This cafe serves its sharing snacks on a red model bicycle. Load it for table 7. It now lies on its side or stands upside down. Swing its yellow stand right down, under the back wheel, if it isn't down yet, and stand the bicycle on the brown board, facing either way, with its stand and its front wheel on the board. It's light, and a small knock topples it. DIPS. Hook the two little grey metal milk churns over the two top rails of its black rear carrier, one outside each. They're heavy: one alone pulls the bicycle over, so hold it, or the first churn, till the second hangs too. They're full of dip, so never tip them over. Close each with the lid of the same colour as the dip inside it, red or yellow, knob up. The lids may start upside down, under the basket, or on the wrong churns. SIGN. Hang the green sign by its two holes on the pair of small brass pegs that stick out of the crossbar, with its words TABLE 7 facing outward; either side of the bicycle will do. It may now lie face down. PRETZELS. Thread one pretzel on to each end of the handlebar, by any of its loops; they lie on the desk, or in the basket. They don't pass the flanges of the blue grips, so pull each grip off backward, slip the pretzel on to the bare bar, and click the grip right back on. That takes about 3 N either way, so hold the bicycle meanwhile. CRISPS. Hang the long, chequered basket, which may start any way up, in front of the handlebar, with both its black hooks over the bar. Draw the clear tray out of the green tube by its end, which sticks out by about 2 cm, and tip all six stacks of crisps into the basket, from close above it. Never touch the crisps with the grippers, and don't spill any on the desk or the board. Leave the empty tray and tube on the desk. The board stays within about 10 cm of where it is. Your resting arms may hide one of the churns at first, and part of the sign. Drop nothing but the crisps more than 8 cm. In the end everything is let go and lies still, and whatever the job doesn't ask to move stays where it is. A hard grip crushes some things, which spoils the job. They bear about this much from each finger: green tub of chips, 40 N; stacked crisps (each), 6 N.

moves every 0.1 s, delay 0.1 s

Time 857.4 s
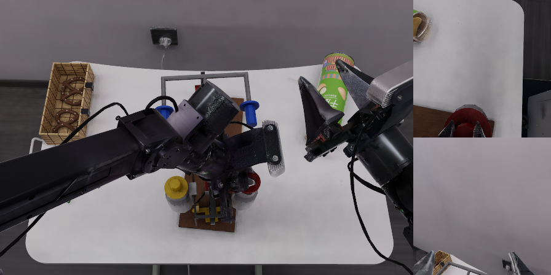C565 R536619327448492585583519553062 L519670308560580503508498400016

R500502501 L500504503
R499502500 L500504503
R499502500 L500504503
R500502501 L499504503
R500502501 L499503503
R499502501 L500503502
R499502501 L500503502
R500502501 L500503502
L500503502
L500503502
L500503502
L500503502
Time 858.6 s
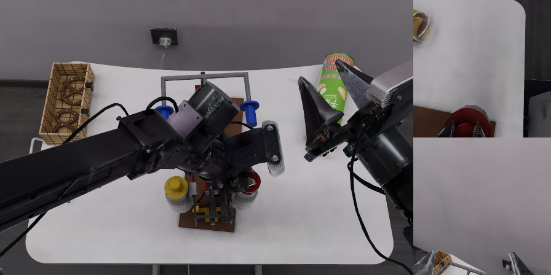C565 R536619327448492585583519553062 L519671309560580504508498400016

L500502501
hold
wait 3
L500502500501500500490
L499504500502500499490
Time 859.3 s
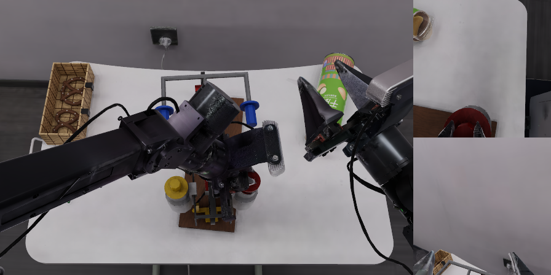C565 R536620327448493585583520553062 L519672309560580504508499400016

L500504500
L501503500502500498490
L501502500
L500502500
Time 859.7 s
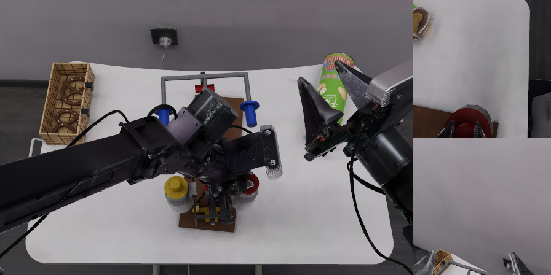C565 R536620327448493585583520553062 L518675309560580505509500400016

L501500501
L501500500
hold
hold
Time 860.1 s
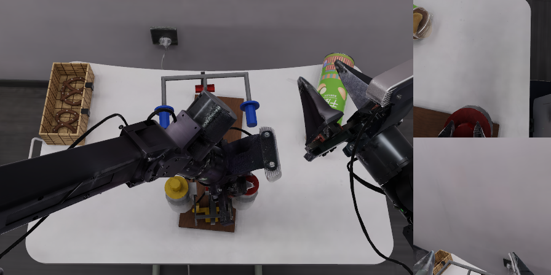C565 R536620327448493585583520553062 L519675309561579506509501400016

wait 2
L500500500500501500518
L500500500500501500518
L500499500500500500513
hold
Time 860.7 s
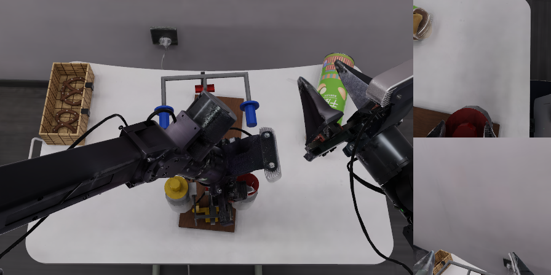C565 R536620327448493585583520553062 L519675309561579506508501400031

hold
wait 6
L495495500
L491490499
L484481500500501501500
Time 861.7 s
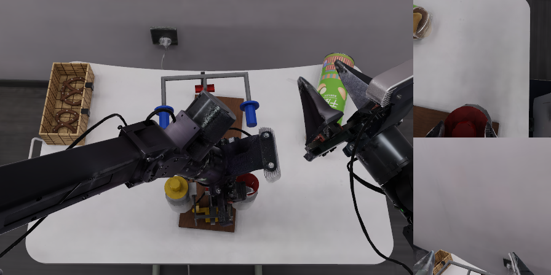C565 R536620327448493585583520553062 L518675309561579506509501400032

L478477500500502502500
L466472501501506507509
L456470502502509512509
L444481504501510515512
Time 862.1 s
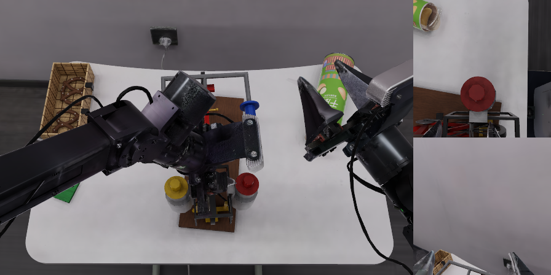C565 R536620327448493585583520553062 L508664310557582506505503400037

L434495505501510516508
L431511505501510515509
L433518506502510513506
L435523506501509512508
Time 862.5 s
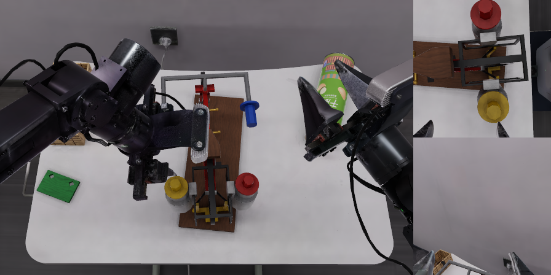C565 R536620327448493585583520553062 L484663314542591503495505400050

L436525507501509512505
L438527507502509511507
L439529506502509510505
L441532507502509510508
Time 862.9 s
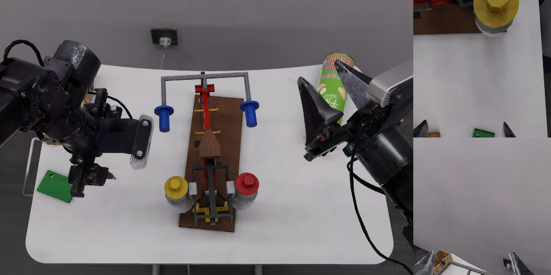C565 R536620327448493585583520553062 L460672317528596501486505401059

L443534508502509510506
L448541508501509511505
L452546507501510512500
L461546506502509511500
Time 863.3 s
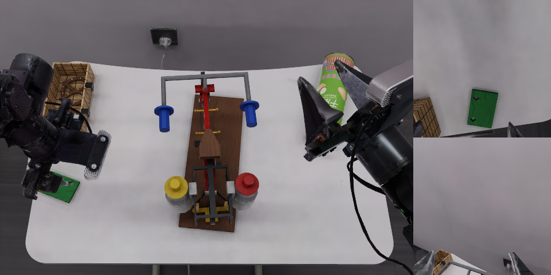C565 R536620327448493585583520553062 L438686320515599501476504403066

L467543505502508510500
L475535505501507508500
L480529503501505506500
L487520501500504504500
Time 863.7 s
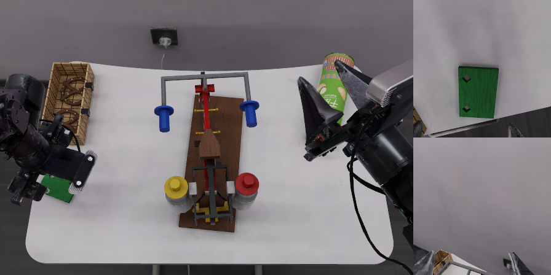C565 R536620327448493585583520553062 L427701322503600502468503405067

L491514499500503503500
L496507498
L497504496
L498503496
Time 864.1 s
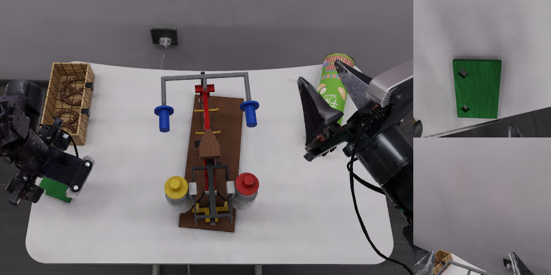C565 R536620327448493585583520553062 L424705323500600504465504407067

L499503495
L499503495
L499502495
L499502495
L499502495
L499502495
L499502495
L499502495
L499502496
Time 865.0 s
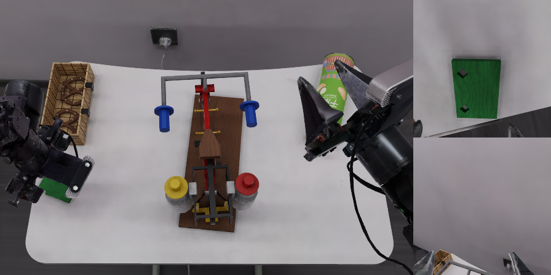C565 R536620327448493585583520553062 L424705323500600504464503407067

L500501498
hold
hold
L500505499
L500510499
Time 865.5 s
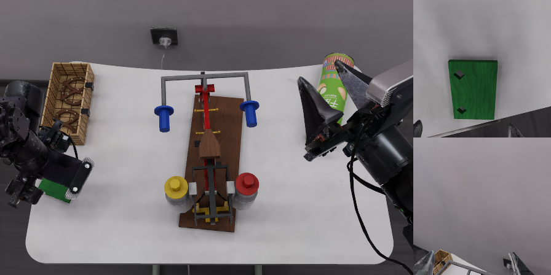C565 R536620327448493585583520553062 L424706322500600503464502407067

L500516500
L500519501
L500519501
L500519502
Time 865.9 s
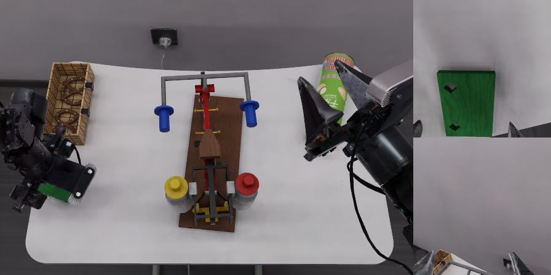C565 R536620327448493585583520553062 L424712321500600501464501407067

L500514502
L500510502
L500504502
L500502501
